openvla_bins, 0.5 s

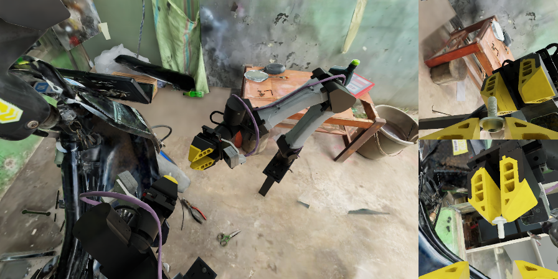R -40 58 514, -62 58 -53, -8 -72 -69, 26. L -96 102 462, 25 -56 79, 46 -65 -61, 14. Camera 1151, 0 -58 -81

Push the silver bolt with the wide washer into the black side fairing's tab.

117 131 126 92 160 145 71 115 126 126 116 157 67 0
